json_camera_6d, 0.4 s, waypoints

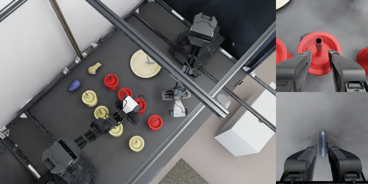R 193 16 1499, 0 10 100, -100 9 -1, 15. L -5 71 1398, 54 -32 78, 70 68 -20, 26. Camera 1462, 0 -29 -96
{"right": {"position": [0.193, 0.016, 1.499], "rotation": [0.092, 0.991, -0.099, -0.996, 0.091, -0.013], "gripper": 0.015}, "left": {"position": [-0.005, 0.071, 1.398], "rotation": [0.465, -0.654, -0.597, 0.700, 0.684, -0.204], "gripper": 0.026}}

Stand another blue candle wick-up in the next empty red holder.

{"right": {"position": [0.195, 0.021, 1.506], "rotation": [0.094, 0.990, -0.102, -0.996, 0.093, -0.019], "gripper": 0.016}, "left": {"position": [0.000, 0.065, 1.397], "rotation": [0.455, -0.651, -0.608, 0.702, 0.682, -0.206], "gripper": 0.026}}
